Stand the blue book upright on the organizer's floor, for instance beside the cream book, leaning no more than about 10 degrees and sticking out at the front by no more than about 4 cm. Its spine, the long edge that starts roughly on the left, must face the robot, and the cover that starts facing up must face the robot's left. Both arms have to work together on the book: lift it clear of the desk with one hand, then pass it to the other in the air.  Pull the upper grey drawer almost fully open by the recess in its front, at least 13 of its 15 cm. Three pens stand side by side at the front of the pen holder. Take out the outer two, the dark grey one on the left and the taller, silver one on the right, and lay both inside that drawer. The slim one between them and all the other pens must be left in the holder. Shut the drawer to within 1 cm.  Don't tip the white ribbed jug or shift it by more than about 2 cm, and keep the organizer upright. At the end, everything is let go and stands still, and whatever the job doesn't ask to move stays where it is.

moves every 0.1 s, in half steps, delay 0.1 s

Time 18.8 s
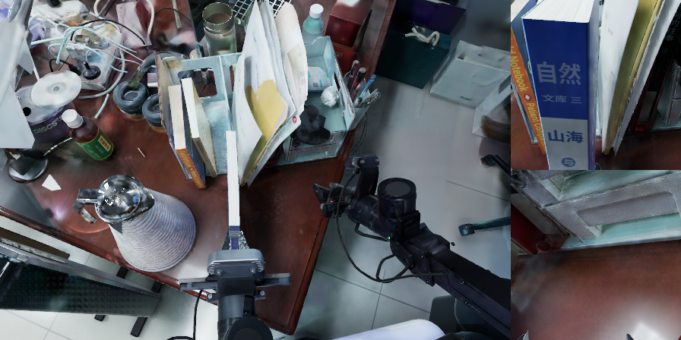C567 R532682322448548571584544532046 L487649286488517598599504511015

R556494550569538455500 L478502495502486499490
R563484534566544459500 L481504495499490503490
R564478517553542468500 L483504496499490503490
R564478505543540474500 L482506494499490503490
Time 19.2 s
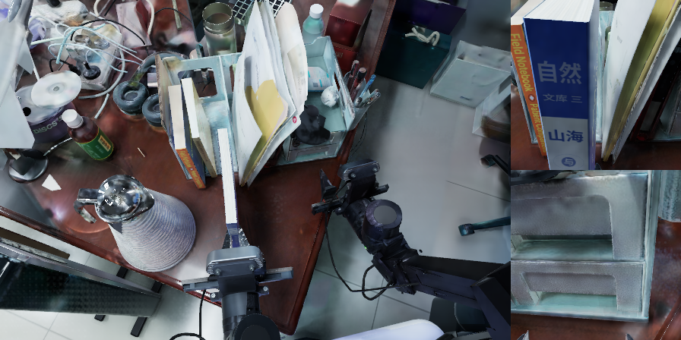C567 R538679329471521593596509528046 L486649286486516598599502514015

R548488501522528486500 L485504495499492503490
R534502498505520492500 L491504496
R525512499496514498500 L496504498
R522518498493512497500
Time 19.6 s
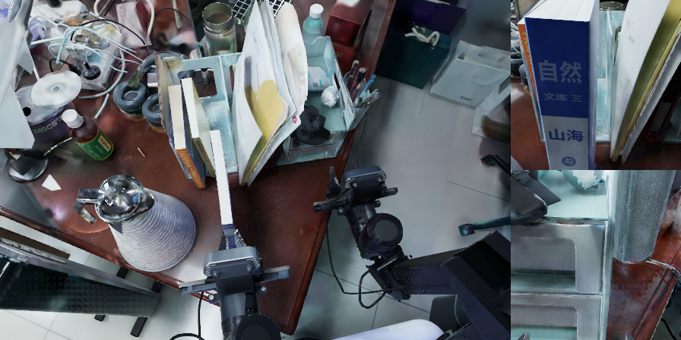C567 R541675329479510597598501521046 L485649286483516597599503517015

R523518500493510497500
R522520498493510497500
R518518498493508497500
R512514500494506499500
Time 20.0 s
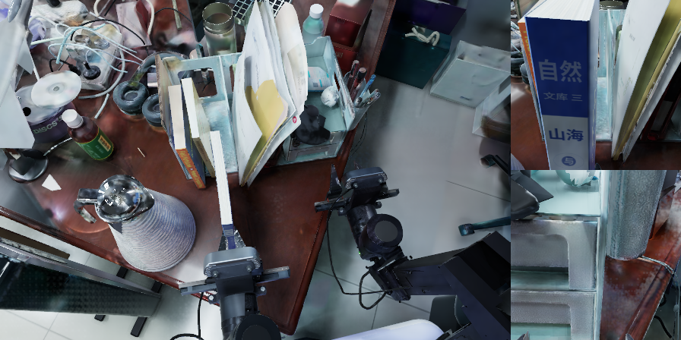C567 R543677329482512598598500518046 L485650286483516597598503517015

R506508499
R503504498
R502502499
hold
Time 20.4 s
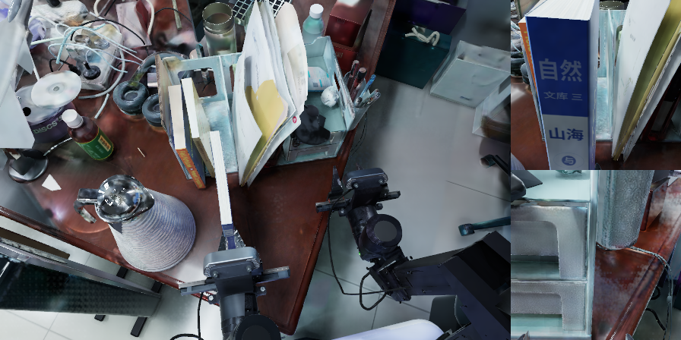C567 R543678329484513598599500516046 L485649286483516597598503517015

hold
L500508512503500501490
L501516525506498499490
L499516552507498496490
L497512572505502497490
L496500585505504497490
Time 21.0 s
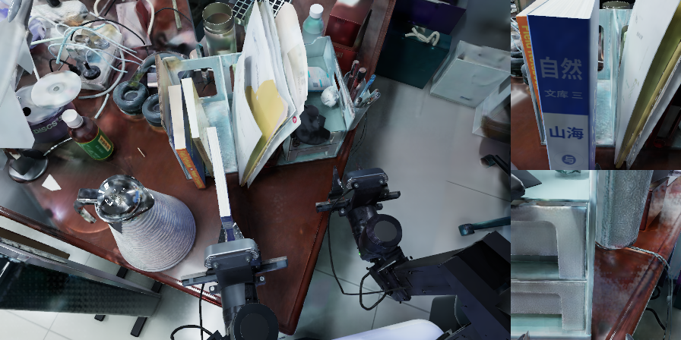C567 R543678329484513598599500516046 L483654293479515597598502521015

L497492586505506497490
L496492589503506498490
L497494594503506498490
L498496593503508498490
